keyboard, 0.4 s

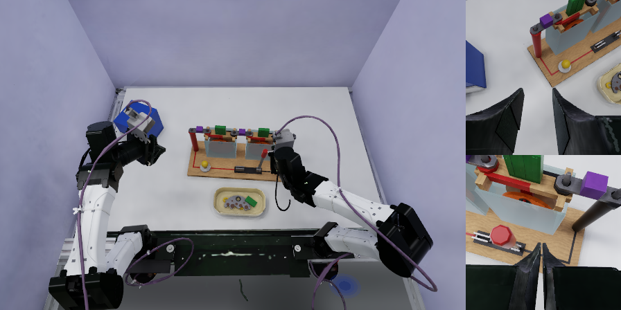R 155 803 465, -15 43 89, 98 -5 19, 0. L -233 688 436, 52 43 74, 82 0 -58, 35. Camera 942, 0 86 50, 100 0 0

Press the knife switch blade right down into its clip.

R> f1 L> x1
